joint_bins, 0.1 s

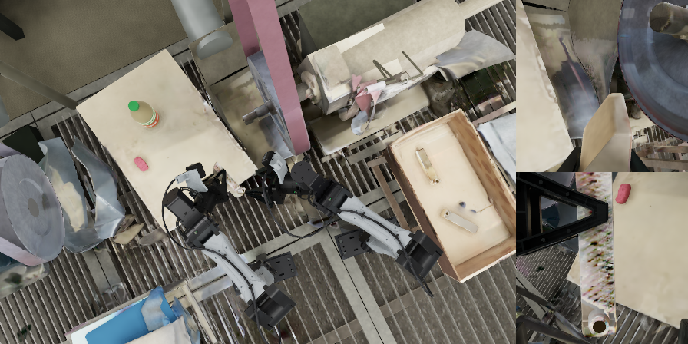R joints 35 77 49 -2 -30 24, 277 115 221, 34 84 -42, 62 -54 -58, 76. L joints 26 78 61 -44 48 3, 333 204 210, 61 -52 -59, -7 -78 62, 19. Camera 222 127 1487, 6 -2 -100, -32 -95 0

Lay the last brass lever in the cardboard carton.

131 134 130 134 131 130 212 128 128 128 128 128 128 0
